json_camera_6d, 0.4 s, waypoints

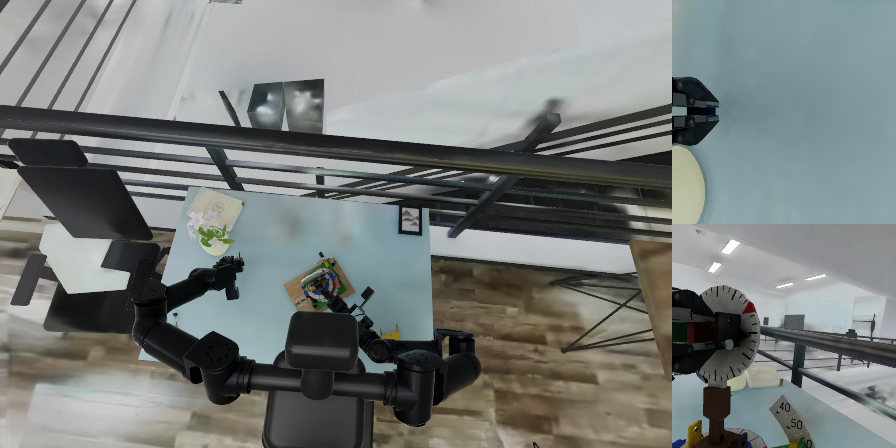R -63 222 1146, -69 -65 32, 10 34 93, 18. L -437 164 1421, -6 -10 99, -99 9 -5, 8. Camera 1427, 2 -37 -93
{"right": {"position": [-0.063, 0.222, 1.146], "rotation": [0.715, -0.677, 0.172, 0.102, 0.345, 0.933], "gripper": 0.018}, "left": {"position": [-0.437, 0.164, 1.421], "rotation": [0.083, 0.991, 0.108, -0.995, 0.090, -0.053], "gripper": 0.008}}

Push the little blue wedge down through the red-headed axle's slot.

{"right": {"position": [-0.063, 0.222, 1.146], "rotation": [0.716, -0.677, 0.171, 0.102, 0.343, 0.934], "gripper": 0.000}, "left": {"position": [-0.354, 0.124, 1.300], "rotation": [0.196, 0.930, -0.310, -0.978, 0.208, 0.003], "gripper": 0.000}}
